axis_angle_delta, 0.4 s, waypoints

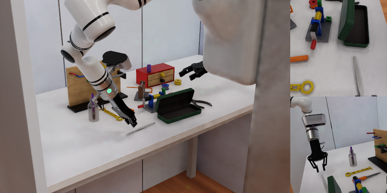R 302 -92 113, 15 93 -33, 97 -21 -14, 66. L 231 226 44, 2 -53 -85, -100 -5 1, 20. Camera -631 852 578, 72 -57 -39, -62 -78 0

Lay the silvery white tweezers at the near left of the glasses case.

right position: 0.0 0.0 0.0; rotation: -0.36 0.83 -0.43 0.1
left position: 0.2 -2.5 -1.1; rotation: 0.69 -0.01 0.72 0.2; gripper: 2.0
